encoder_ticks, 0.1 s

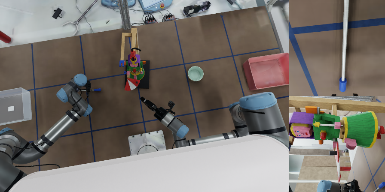R joints 0 -66 99 3 38 95, 329 -24 280, 77 63 -10, -7 -7 -100, 31. L joints -44 -112 -93 -79 -96 48, 532 486 62, 7 53 -85, -99 12 -1, 28. Camera 155 -8 1347, 18 -3 -98, -18 -98 -1
2043,1292,3176,2087,2485,3126,31,1550,775,993,1153,953,2590,28

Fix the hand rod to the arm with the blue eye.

2043,1292,3176,2087,2485,3126,31,1541,790,1014,1101,929,2596,28
